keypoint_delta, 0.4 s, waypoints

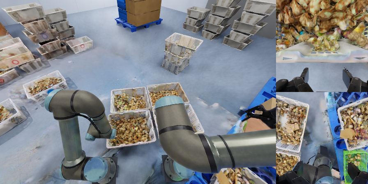R 530 493 169, -19 98 -7, 37 1 -93, 88. L -357 1088 364, 0 100 0, 12 0 -99, 70. Camera 1238, -1 78 63, 100 1 0

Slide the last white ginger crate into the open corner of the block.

R500500500501500496499500505 L503504500500501496499501505
